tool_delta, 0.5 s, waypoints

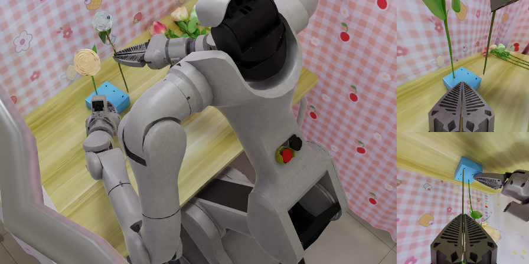R -235 1125 1005, -90 37 22, -24 0 -97, 4. L -290 1299 957, -9 53 85, 99 0 11, 0. Base. Camera 1356, 0 84 55, 100 0 0

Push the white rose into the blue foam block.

R502504504500496500496 L500500500500500500500 B500500500
